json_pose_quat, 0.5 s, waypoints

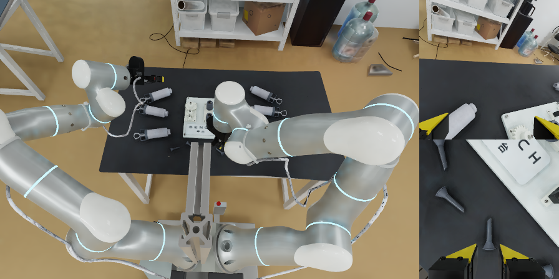R 422 -40 80, 1 1 -100, 75 -66 0, 20. L 700 287 191, 58 -48 -66, -32 -88 35, 85. Camera -95 20 1034, 49 0 -87, 4 -100 3
{"right": {"position": [0.422, -0.040, 0.080], "rotation": [0.005, -0.912, -0.410, -0.005], "gripper": 0.020}, "left": {"position": [0.700, 0.287, 0.191], "rotation": [0.230, 0.906, -0.090, 0.344], "gripper": 0.085}}

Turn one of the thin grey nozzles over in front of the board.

{"right": {"position": [0.426, -0.037, 0.016], "rotation": [0.001, -0.912, -0.409, -0.001]}}
